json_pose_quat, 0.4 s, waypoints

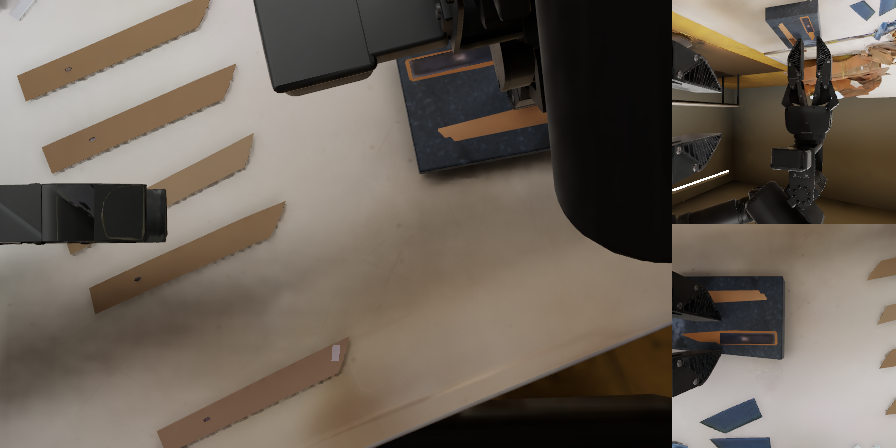R 425 -38 44, 1 0 -100, 98 20 0, 28. L 323 152 165, 0 -100 0, 0 0 100, 40. Camera 302 21 708, 3 7 -100, -1 -100 -7
{"right": {"position": [0.425, -0.038, 0.044], "rotation": [0.004, 0.634, 0.774, 0.000], "gripper": 0.028}, "left": {"position": [0.323, 0.152, 0.165], "rotation": [0.706, 0.708, 0.000, 0.001], "gripper": 0.040}}

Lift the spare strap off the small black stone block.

{"right": {"position": [0.421, -0.038, 0.032], "rotation": [0.000, 0.635, 0.773, 0.000]}}
